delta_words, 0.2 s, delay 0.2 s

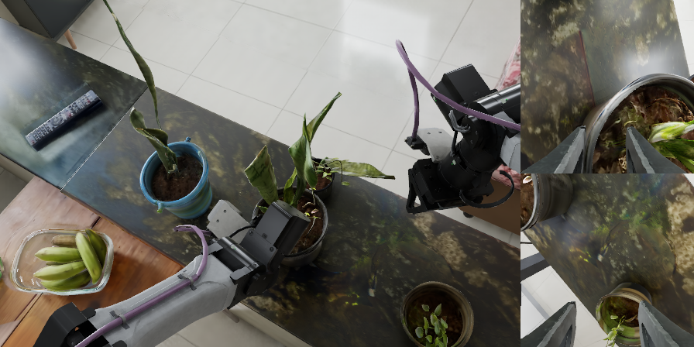R 129 738 353, -38 92 -2, 90 37 24, 41. L -150 831 360, -14 77 62, 67 -39 63, 26. Camera 947, -15 85 50, 98 17 0

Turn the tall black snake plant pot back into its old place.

R left 5 up 4 near 20 tipaway 4 cw 15 tipright 11 close 12 L up 41 near 33 tipnear 4 cw 2 tipright 1 open 2
